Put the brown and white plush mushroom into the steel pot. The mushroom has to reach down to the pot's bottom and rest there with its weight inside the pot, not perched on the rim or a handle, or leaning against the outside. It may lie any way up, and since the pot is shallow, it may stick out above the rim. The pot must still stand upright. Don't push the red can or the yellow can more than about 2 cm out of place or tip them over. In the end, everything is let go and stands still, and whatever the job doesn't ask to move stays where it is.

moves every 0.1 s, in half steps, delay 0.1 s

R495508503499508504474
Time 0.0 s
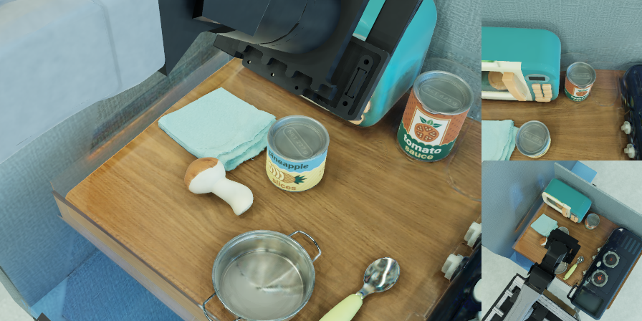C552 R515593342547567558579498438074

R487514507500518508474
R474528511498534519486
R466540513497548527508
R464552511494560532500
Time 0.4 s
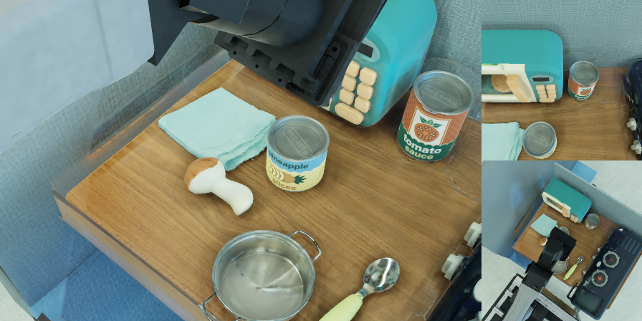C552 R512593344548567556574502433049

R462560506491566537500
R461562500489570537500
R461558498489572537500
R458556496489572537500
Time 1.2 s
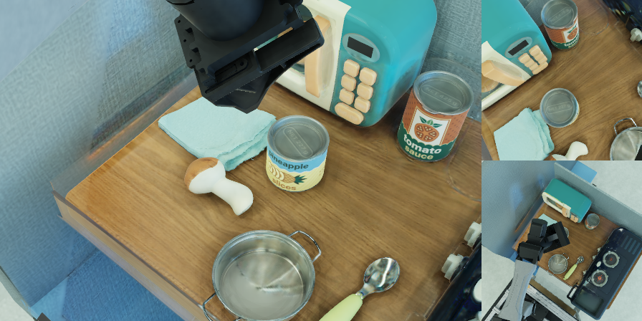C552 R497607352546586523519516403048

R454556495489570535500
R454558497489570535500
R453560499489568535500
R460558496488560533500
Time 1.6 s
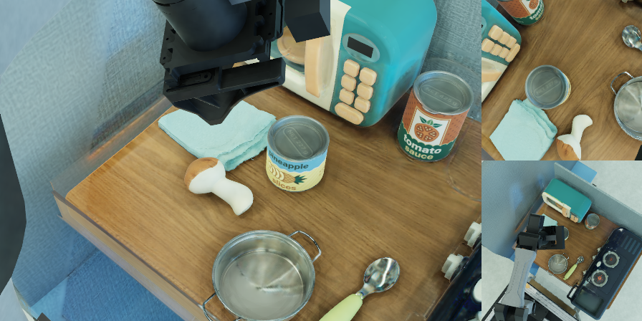C552 R491613354538592507485513402048

R468554494490554531500
R478540490493542524500
R486532491493532518500
R490522490492520512500
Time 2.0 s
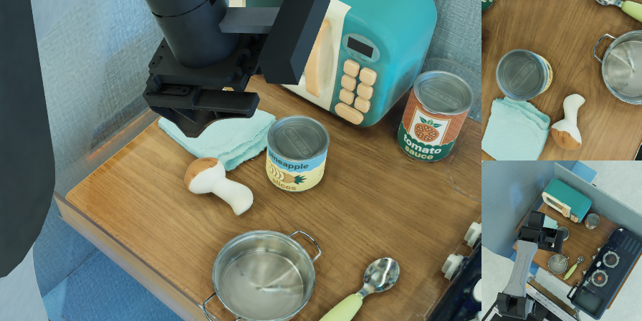C552 R488618355529596499465510407048

R493522487492512510500
R495520487491508508500
R495518487491506508500
R497518486491506506500
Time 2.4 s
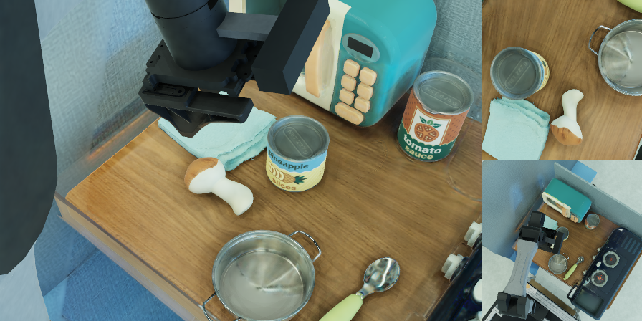C552 R487619355527596499461510409048

R497518486491504506500
R497516486491504504500
R498512488493502504500
R496508493
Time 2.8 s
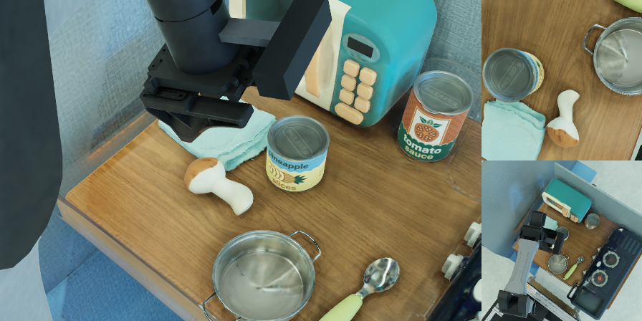C552 R487620354525597495459506409048

R497504495
R500504498
hold
hold
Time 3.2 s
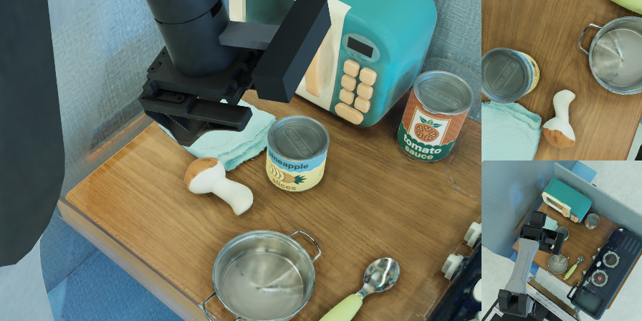C552 R487621354524597494458505409048

R521522494
R543542491
R553550491
R545562501504498497500
R529564512507494496500
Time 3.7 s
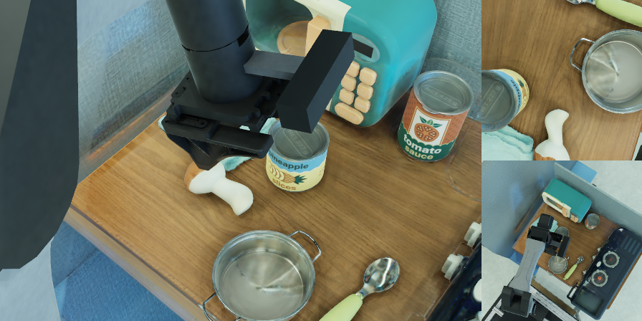C552 R493628350522597490454501411048

R520562518507492496500
R520552520509494496500
R521540524509494496500
R517530521509494496500
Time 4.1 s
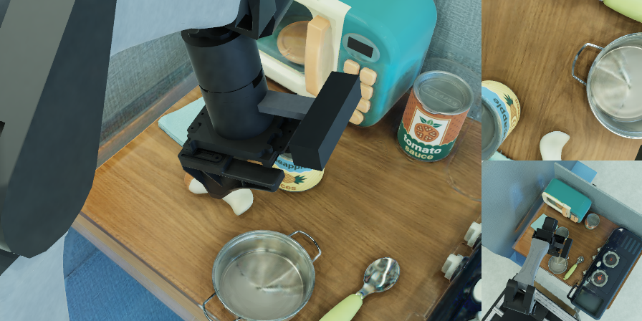C552 R495638349522597490455501411048

R512526520509494496500
R507522517507494496500
R505520513505496497500
R505518515505496497500
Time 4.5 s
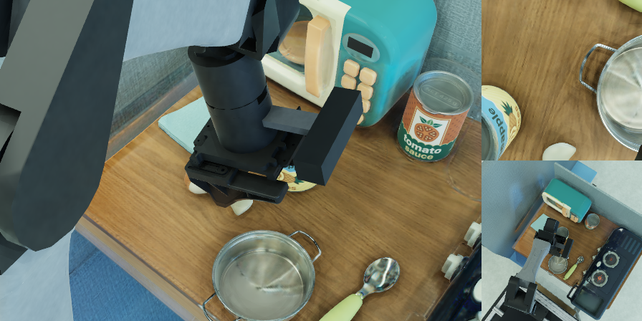C552 R496642350522597491455502411048

R504518511505496497500
R504518511505496497500
R504514511504496497500
R504508511504496497500
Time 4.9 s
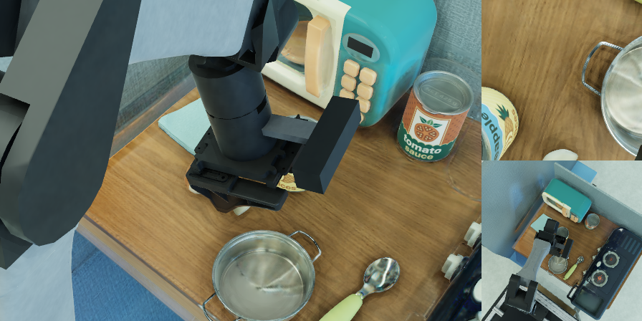C552 R496645350522597492455503411048

R504502511504496497500
R504500511505496497500
R504498509504496497500
R504498509504496497500
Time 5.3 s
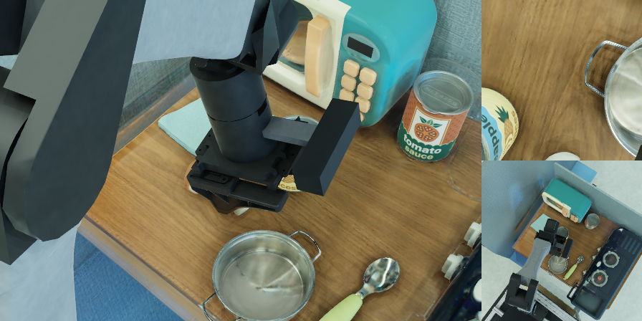C552 R496645350523597492455503411048

R502498508
R501498506
R501498504
hold
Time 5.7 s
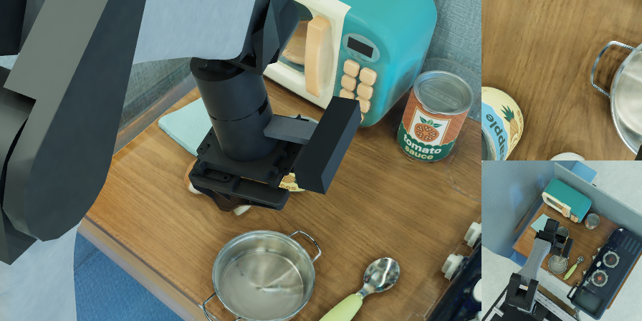C552 R496645351523597493456504410048

hold
hold
R500500500500500500460
R502500500500500500460
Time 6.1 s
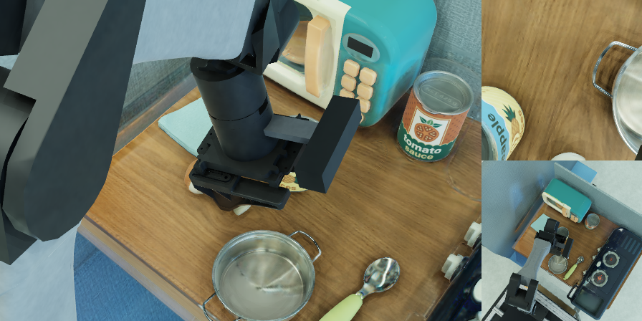C552 R496645351523597494457504410034

R502500500500500500466
R500498500500500500483
R500500500500500500483
R500500500500500500483
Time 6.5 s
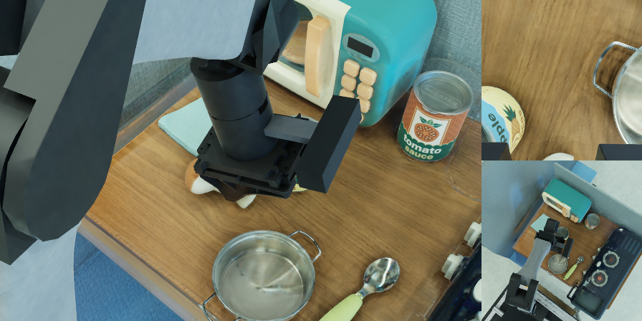C552 R496645351523597494457504410017

R502472498
R501446496
R505418456
R510392420
R511408394
R505442383
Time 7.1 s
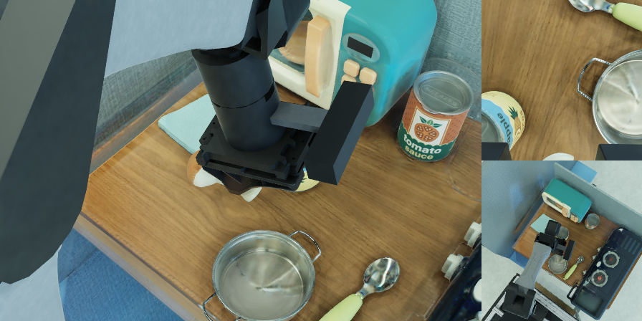C552 R499632344526597497456509411017

R492486402491496506490
R487504427491494508490
R488502462495494505490
R490494482
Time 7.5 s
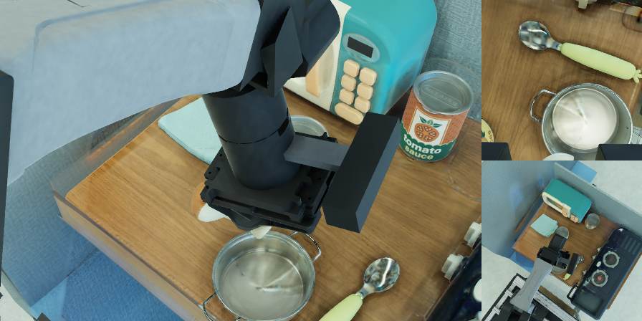C552 R500631332524597493456505410017

R493490493
R495492495
R495492495
R495492495
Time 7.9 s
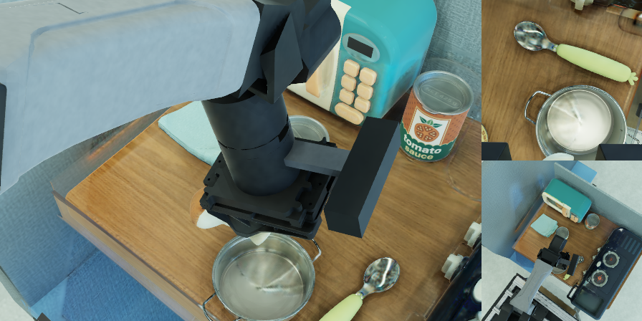C552 R499631331524597493457505410017

R495492495
R495496495
R497500495
R497502496
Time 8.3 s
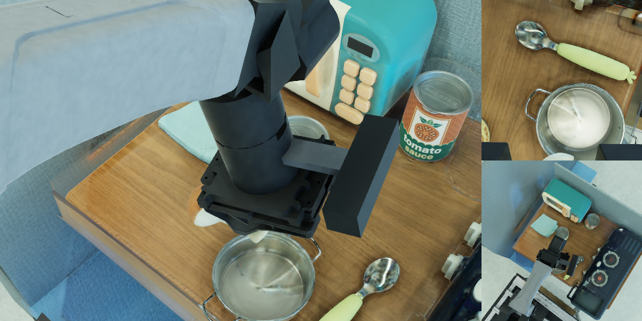C552 R499630331524597495458506410017

hold
hold
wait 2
R519510484
R538520468
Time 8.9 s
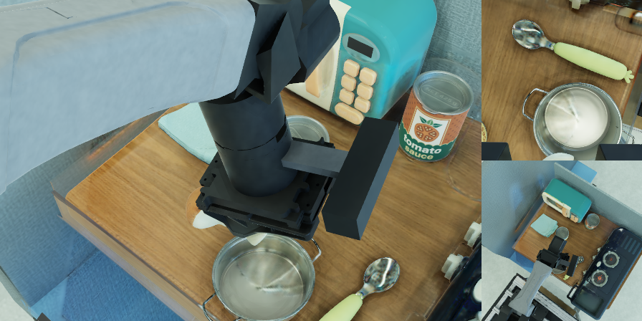C552 R499630330523597494457504410017

R537516472
R534524485
R528530498505494495490
R527538501505494495490
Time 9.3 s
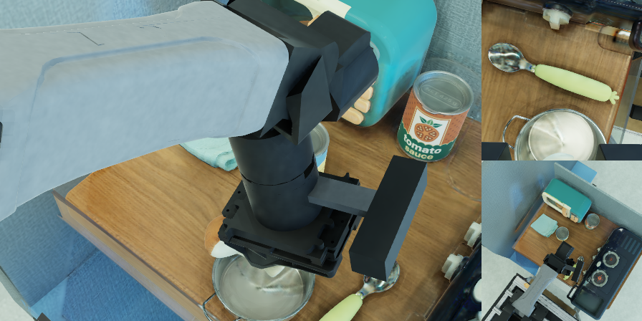C552 R503634324521597492456502410017

R529534500505496495490
R529530504505496495490
R524524507505496497490
R518524511
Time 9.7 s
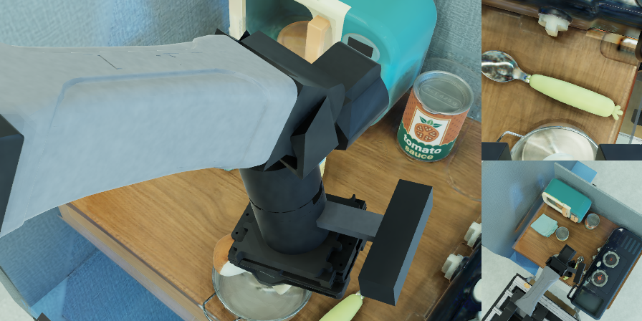C552 R505638322522597493456504410017

R513524512
R510526510
R510526508
R510526508
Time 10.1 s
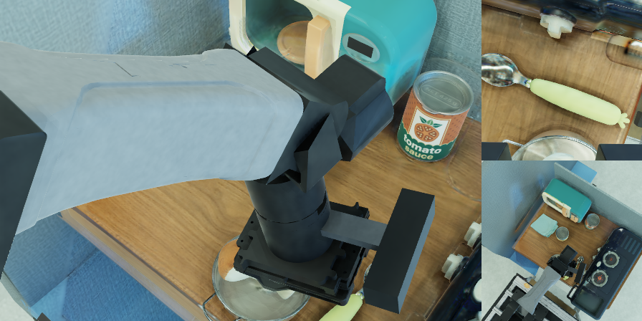C552 R506641322522597494457504410017

R510522510
R510516508
R510512508
R510510508
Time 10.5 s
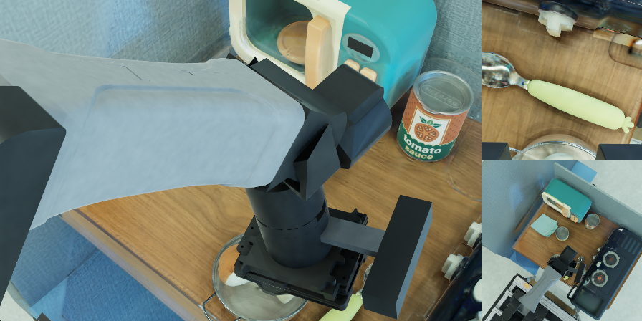C552 R506643322523597494457505410017

R507508507
R507510507
R505508505
R505504503
